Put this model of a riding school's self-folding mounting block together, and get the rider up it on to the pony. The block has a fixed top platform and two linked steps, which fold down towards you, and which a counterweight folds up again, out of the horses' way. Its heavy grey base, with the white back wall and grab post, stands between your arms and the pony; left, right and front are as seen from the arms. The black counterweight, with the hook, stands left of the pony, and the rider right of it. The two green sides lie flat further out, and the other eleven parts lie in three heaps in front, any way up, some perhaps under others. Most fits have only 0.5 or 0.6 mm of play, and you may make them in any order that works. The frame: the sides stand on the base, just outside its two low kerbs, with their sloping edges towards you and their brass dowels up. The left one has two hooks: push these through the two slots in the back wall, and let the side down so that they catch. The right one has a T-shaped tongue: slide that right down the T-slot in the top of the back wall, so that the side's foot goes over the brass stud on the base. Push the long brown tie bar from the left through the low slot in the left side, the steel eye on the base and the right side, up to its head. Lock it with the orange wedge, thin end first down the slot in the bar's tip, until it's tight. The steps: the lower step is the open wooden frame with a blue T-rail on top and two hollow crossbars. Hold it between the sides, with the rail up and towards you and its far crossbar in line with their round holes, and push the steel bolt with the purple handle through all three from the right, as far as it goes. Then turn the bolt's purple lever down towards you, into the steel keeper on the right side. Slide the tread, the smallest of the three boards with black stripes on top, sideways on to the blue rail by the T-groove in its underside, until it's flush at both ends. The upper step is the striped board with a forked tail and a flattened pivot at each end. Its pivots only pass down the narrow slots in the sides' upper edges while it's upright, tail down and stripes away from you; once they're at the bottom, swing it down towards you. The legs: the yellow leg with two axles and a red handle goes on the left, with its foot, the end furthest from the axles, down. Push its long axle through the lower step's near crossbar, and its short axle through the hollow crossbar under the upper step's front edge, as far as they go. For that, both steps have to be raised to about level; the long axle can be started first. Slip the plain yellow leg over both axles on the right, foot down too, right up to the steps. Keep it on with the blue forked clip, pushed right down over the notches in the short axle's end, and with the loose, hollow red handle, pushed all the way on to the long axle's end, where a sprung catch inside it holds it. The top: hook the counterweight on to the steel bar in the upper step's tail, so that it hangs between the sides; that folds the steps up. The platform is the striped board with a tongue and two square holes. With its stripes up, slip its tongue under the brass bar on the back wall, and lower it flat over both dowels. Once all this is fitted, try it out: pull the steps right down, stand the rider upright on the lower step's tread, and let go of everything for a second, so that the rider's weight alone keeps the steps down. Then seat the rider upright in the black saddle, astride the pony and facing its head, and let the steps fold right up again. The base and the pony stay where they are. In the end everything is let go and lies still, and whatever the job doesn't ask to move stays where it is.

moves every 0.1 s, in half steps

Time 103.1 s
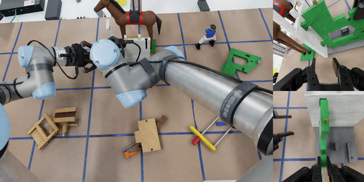C565 R477666349499594535600500502013 L456669373571560537502551414039

R499500503
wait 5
R501500502
hold
R500500504
R501500506
R499500507
R500500509
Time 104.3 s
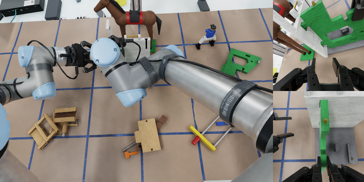C565 R477665350499594535600500502013 L456669372571560537502551414039

R500500509
R500500509
R499500507
R499500507
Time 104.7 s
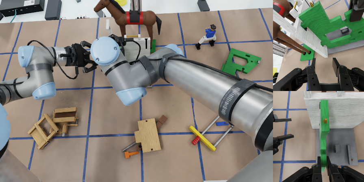C565 R477665351499594535600500502013 L456669372571560537502551414039

R499500507
R499500507
R500500509
R500500509
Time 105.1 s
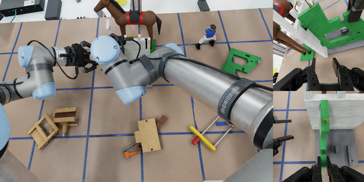C565 R477665352499594535600500502013 L456669372571560537502551414039

R500500509
R500500509
R499502507
R499502507
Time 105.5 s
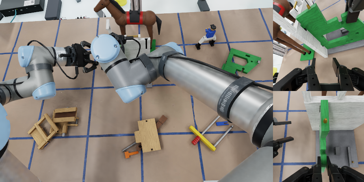C565 R477665353499594535600500502013 L456669372571560537502551414039

R499500507
R499500507
R501500506
R500500504
